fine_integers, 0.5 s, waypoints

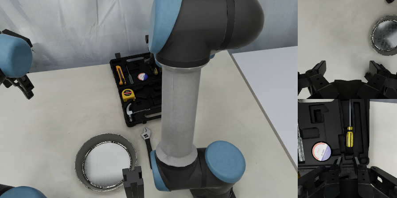R 558 -233 84, 15 -1 -99, 0 -100 1, 24. L 328 272 336, -3 1 -100, -68 -73 1, 85. Camera -200 -3 883, 59 -15 -80, -23 -97 1
55848,-23269,8396,31253,62,2321,2449,32803,27211,33617,29244,-11451,-424,8489

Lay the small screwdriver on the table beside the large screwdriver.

60214,-23960,8342,31336,129,2737,2445,32801,27212,33614,29244,-11451,-424,8489
